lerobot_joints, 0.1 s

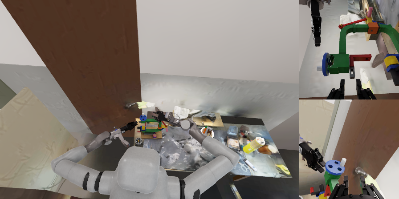R joints 97 58 -113 -97 65 -21 21, 502 -45 311, 37 92 -14, 89 -30 35, 24. L joints -38 66 68 -103 33 -15 21, 465 100 211, 57 -82 -2, -1 1 -100, 23. Camera -102 -39 1193, 65 4 -76, 8 -100 2
{"right_j1.pos": 97.1, "right_j2.pos": 57.7, "right_j3.pos": -113.4, "right_j4.pos": -97.5, "right_j5.pos": 65.2, "right_j6.pos": -21.2, "right_j7.pos": 21.5, "right_grip.pos": 34, "left_j1.pos": -38.4, "left_j2.pos": 65.8, "left_j3.pos": 68.4, "left_j4.pos": -103.5, "left_j5.pos": 33.2, "left_j6.pos": -14.9, "left_j7.pos": 21.0, "left_grip.pos": 32}

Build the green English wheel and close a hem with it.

{"right_j1.pos": 104.8, "right_j2.pos": 61.5, "right_j3.pos": -118.4, "right_j4.pos": -92.1, "right_j5.pos": 53.7, "right_j6.pos": -25.3, "right_j7.pos": 29.7, "right_grip.pos": 35, "left_j1.pos": -38.4, "left_j2.pos": 65.8, "left_j3.pos": 68.4, "left_j4.pos": -103.5, "left_j5.pos": 33.2, "left_j6.pos": -14.9, "left_j7.pos": 21.0, "left_grip.pos": 31}
